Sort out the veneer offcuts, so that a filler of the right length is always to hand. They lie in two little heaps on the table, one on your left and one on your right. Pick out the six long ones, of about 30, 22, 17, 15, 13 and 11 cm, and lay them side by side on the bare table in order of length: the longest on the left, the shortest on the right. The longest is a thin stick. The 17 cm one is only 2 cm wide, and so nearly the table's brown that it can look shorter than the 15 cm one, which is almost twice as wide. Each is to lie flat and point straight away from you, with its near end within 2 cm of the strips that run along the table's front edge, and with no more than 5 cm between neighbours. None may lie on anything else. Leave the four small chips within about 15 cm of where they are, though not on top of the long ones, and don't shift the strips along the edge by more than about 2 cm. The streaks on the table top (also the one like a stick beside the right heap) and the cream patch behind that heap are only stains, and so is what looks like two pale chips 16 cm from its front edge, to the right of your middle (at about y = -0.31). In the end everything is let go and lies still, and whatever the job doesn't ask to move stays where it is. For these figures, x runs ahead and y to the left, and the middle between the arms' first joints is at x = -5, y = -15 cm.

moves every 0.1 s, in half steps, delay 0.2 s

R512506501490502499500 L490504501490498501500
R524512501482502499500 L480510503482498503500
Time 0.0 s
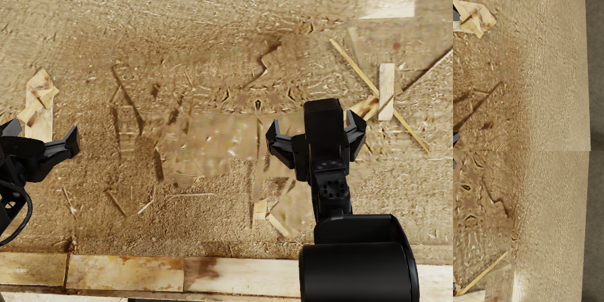C574 R508676309492558581599499510107e514636183 L393679312513558580599501484107e373636188

R541510510474504498500e542522566 L465508512474496506500e480522563
R553516511464506496500e550526593 L457512511464494506500e479526591
R563512518460506494500 L449508517460494508500
R563514518460506494500 L449508521460494506500
R563510518460506496500 L447508523460492504500
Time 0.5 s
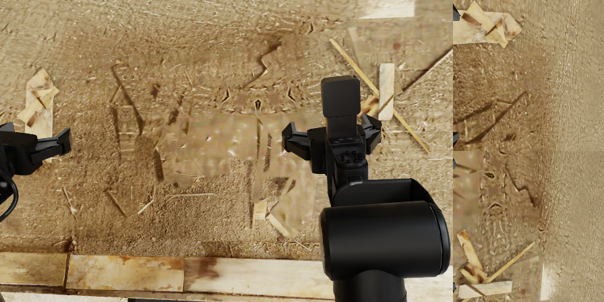C574 R517683307496580559600500507107e522639196 L385685311507580559599500487107e369640201

R537504518478504499500 L469500520478494501500
R560514506466508498500e622450591 L448510509466494504500e405462596
R578518505452510497500e635426616 L436514510454492507500e397442618
R593522507442512497500e624412639 L428520510446490507500e406430636
R601520506438512498500e607404648 L422520511442488505500e424424639
